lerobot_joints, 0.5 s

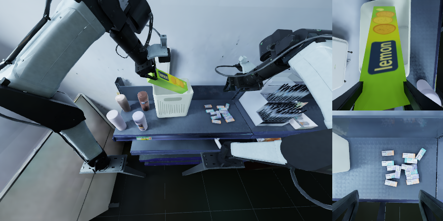R joints -11 73 85 -78 -5 -11, 269 -349 256, 42 1 -91, 2 -100 -1, 84. L joints -40 104 131 -85 6 47, 298 38 328, 32 -42 -85, -94 -10 -31, 47. Camera -83 3 553, 61 -3 -79, -3 -100 2
{"right_j1.pos": -11.4, "right_j2.pos": 73.2, "right_j3.pos": 84.8, "right_j4.pos": -77.5, "right_j5.pos": -5.3, "right_j6.pos": -11.3, "right_grip.pos": 85, "left_j1.pos": -39.5, "left_j2.pos": 104.1, "left_j3.pos": 130.6, "left_j4.pos": -85.2, "left_j5.pos": 6.4, "left_j6.pos": 46.9, "left_grip.pos": 48}

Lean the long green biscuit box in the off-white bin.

{"right_j1.pos": -11.4, "right_j2.pos": 73.2, "right_j3.pos": 84.9, "right_j4.pos": -77.5, "right_j5.pos": -5.3, "right_j6.pos": -11.3, "right_grip.pos": 85, "left_j1.pos": -40.0, "left_j2.pos": 106.1, "left_j3.pos": 130.7, "left_j4.pos": -86.5, "left_j5.pos": 4.2, "left_j6.pos": 46.0, "left_grip.pos": 20}
